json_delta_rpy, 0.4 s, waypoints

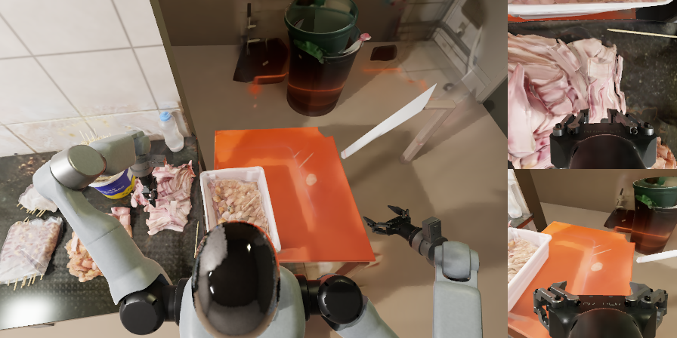R 298 -459 237, 74 33 -59, 38 -92 -3, 102. L 419 363 93, -28 -1 -96, -96 0 28, 30. Camera -91 -23 1201, 51 -1 -86, -3 -100 0

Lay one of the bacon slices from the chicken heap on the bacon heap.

{"left": {"position": {"x": -0.4, "y": 0.4, "z": 12.2}, "rotation": {"roll": 0.1, "pitch": 0.0, "yaw": 0.0}, "grip": 0.29}}
